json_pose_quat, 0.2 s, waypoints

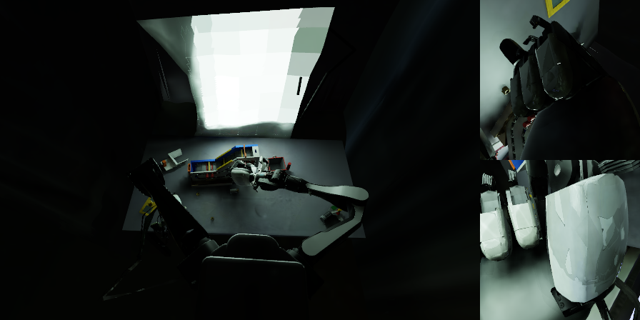R 417 50 203, 69 2 -72, 15 -98 12, 12, tips 30 90 71, 33 52 75, 27 73 8, 43 70 -3, 56 69 -17. L 199 364 56, 10 -15 -98, 81 59 -1, 38, tips 26 -101 81, 27 -36 83, 22 -72 16, 38 -71 6, 54 -70 -5. Camera -198 31 1221, 54 4 -84, 9 -100 2
{"right": {"position": [0.417, 0.050, 0.203], "rotation": [0.027, 0.923, 0.090, 0.372], "gripper": 0.012, "thumb": [0.030, 0.090, 0.071], "index": [0.033, 0.052, 0.075], "middle": [0.027, 0.073, 0.008], "ring": [0.043, 0.070, -0.003], "little": [0.056, 0.069, -0.017]}, "left": {"position": [0.199, 0.364, 0.056], "rotation": [0.079, 0.451, 0.888, -0.045], "gripper": 0.038, "thumb": [0.026, -0.101, 0.081], "index": [0.027, -0.036, 0.083], "middle": [0.022, -0.072, 0.016], "ring": [0.038, -0.071, 0.006], "little": [0.054, -0.070, -0.005]}}

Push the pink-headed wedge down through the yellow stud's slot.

{"right": {"position": [0.417, 0.050, 0.199], "rotation": [0.027, 0.923, 0.092, 0.373], "gripper": 0.000}, "left": {"gripper": 0.037, "index": [0.027, -0.037, 0.083], "ring": [0.037, -0.071, 0.006]}}
